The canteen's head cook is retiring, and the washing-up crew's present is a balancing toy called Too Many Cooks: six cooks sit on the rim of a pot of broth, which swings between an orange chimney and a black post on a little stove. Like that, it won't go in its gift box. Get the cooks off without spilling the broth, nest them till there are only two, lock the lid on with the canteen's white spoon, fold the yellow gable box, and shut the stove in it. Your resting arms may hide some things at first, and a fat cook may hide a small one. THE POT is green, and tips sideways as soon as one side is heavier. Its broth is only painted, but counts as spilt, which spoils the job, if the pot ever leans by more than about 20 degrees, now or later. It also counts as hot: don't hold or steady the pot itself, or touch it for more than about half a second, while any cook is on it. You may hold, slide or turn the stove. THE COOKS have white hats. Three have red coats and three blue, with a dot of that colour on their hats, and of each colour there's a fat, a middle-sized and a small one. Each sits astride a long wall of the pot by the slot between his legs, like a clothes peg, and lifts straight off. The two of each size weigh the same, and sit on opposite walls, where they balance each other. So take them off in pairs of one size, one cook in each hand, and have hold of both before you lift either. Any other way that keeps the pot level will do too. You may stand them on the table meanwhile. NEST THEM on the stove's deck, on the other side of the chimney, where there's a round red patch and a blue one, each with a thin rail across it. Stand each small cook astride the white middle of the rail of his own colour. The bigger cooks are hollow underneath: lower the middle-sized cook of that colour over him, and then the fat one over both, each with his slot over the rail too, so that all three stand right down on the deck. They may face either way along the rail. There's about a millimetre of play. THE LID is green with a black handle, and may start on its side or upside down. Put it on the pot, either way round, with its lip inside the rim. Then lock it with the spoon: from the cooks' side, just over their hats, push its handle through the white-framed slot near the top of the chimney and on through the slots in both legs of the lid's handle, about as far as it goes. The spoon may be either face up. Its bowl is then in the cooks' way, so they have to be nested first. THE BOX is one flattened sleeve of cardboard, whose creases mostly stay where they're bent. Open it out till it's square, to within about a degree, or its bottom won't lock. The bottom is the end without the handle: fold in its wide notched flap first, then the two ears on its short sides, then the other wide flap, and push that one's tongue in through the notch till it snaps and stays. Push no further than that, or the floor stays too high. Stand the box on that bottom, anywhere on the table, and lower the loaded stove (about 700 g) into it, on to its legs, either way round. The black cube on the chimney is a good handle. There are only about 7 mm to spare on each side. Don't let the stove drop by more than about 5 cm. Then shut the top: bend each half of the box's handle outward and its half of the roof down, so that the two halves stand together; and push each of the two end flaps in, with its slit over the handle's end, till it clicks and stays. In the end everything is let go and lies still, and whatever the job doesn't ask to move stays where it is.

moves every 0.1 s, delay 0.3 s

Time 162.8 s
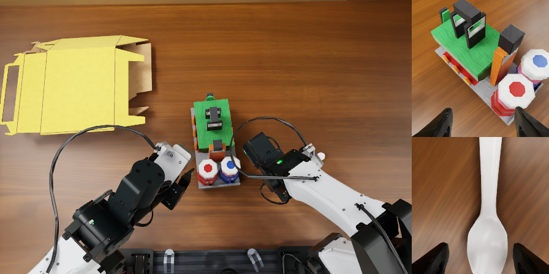C572 R549726297528594521551504414052 L484688296547565560578502437052

R502505496
R502505496
R501504497
R501503498
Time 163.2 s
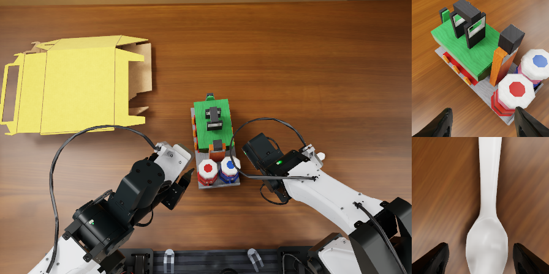C572 R549727297529594521551503414052 L484688296547565560578502437052

hold
hold
hold
hold
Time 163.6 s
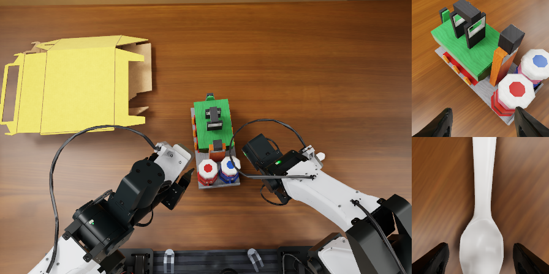C572 R550728296530594519551502414052 L484688296547565560578502437052

R499502500
R499503500
R500503499
hold
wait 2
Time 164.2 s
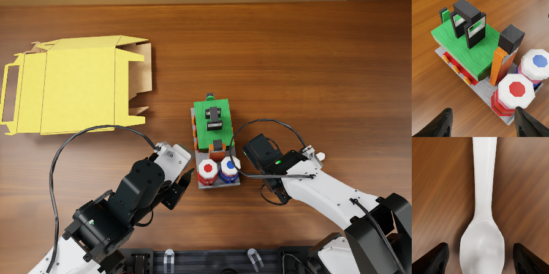C572 R550728296529594519551502414052 L484688296547565560578502437052

hold
R499500500500500500495
R499500500500500500495
R499500500500500500495
R499499500500500500495
R499499500500500500495
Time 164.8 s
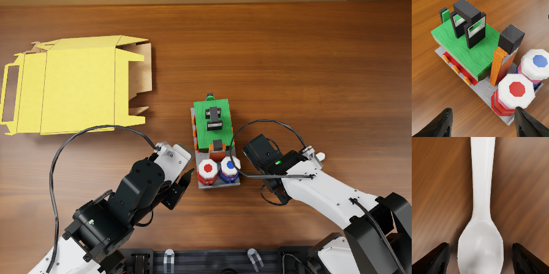C572 R550729296529594519551502414048 L484688296547565560578502437052

R499499500500500500495
R499499500500500500495
R499499501500500500495
R499499501500500500495
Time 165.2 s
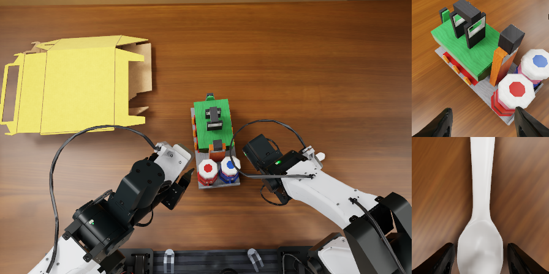C572 R550729296529594519551501414041 L484688296547565560578502437052

R499499501501500500495
R499499502501500500495
R500499502501500500495
R500499501501500500495
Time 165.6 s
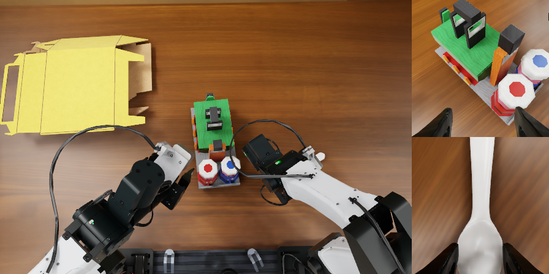C572 R550729296529594519551501414035 L484688296547565560578502437052

R499480506503500501495 L491510498502505497500
R498461510505499503508 L482521496505510493500
R495440509506488504500 L479526492508516491500
R493430506507476504500 L485523488510522489500
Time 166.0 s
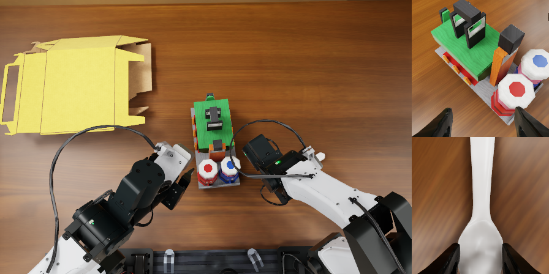C572 R550728295530594517551500414034 L483688297547564561578501438052

R493430497505466502500 L494518486509525489500
R491432493503460501500 L499516484508527488500
R482443488502458500500 L506510483507525490500
R475453483502458500500 L509505483506521491500
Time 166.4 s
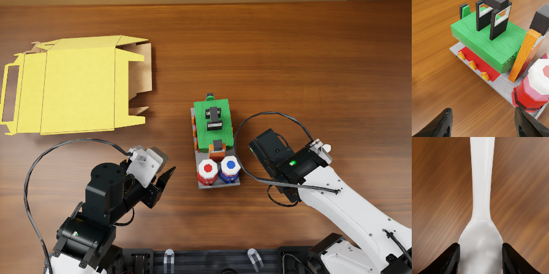C572 R551708295525594525563504422034 L471696299556552564576499435052

R466469475502460500500 L512493487508516494500
R462478471501462501500 L510486493509511496500
R457487467500465500500 L508488495506508498500
R455491465500467500500 L505492496504505499500
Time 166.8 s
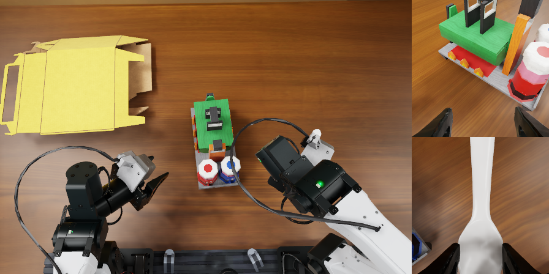C572 R545693289513593534589504455034 L471698297569544557565498424052

R455493467500471500500 L503494498503504499500
R456494469500474501500 L502494498502503499500
R464495480500484501500 L502494498502503499500
R472497488500491502500 L502494499502502499500
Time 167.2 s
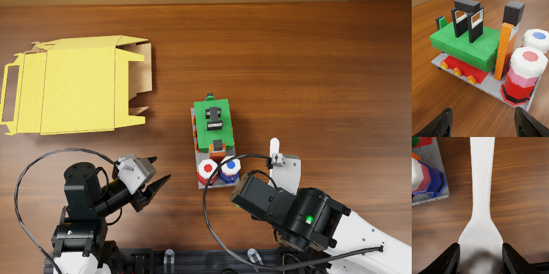C572 R532691279501593536599502490034 L472697296572541556561500421052

R474499496501497503500 L502494500
R474500498501499503500 L501495500
R473500499501501503500 L501495500
R473500500501501503500 L501496501
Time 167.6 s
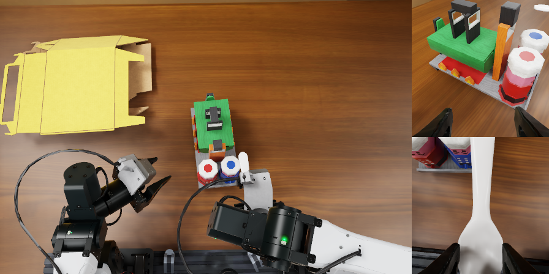C572 R521692272496594534599500510034 L472696296573541555560500420052

R475499501501501503500 L500497501
R477499501501501503500 L500498501
R482497501501501503500
R486496501501500503500
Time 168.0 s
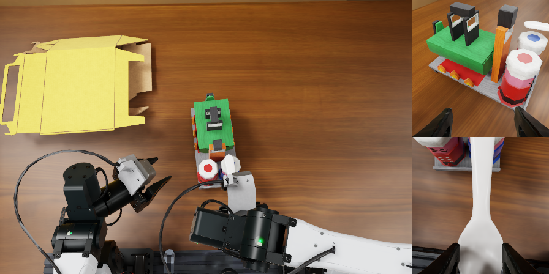C572 R514694272497594534599500510034 L472696296574540555559501420052

R492498500501500502500
R497501499501500501500
R498501499
hold
